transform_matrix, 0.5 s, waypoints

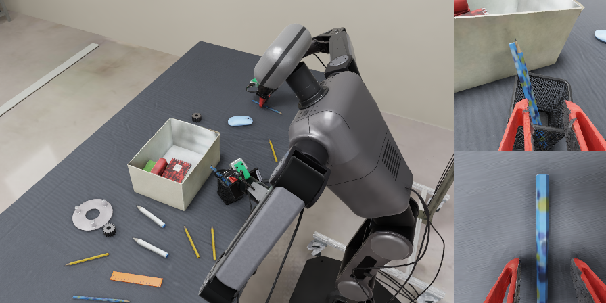R 363 -559 19, 20 -5 -98, -23 -97 0, 35. L 238 55 169, 72 -56 -41, -52 -83 20, 18. Camera -111 867 1127, 31 -66 -69, -91 -42 0
right matrix: 0.953 -0.231 0.197 0.363 -0.226 -0.973 -0.050 -0.559 0.203 0.003 -0.979 0.019; gripper: 0.035
left matrix: 0.454 -0.521 0.723 0.238 -0.066 -0.829 -0.556 0.055 0.888 0.205 -0.411 0.169; gripper: 0.018

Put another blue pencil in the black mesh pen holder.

right matrix: 0.952 -0.228 0.204 0.367 -0.222 -0.974 -0.051 -0.557 0.210 0.003 -0.978 0.009; gripper: 0.000
left matrix: 0.477 -0.516 0.712 0.234 -0.087 -0.833 -0.546 0.058 0.875 0.198 -0.442 0.180; gripper: 0.019
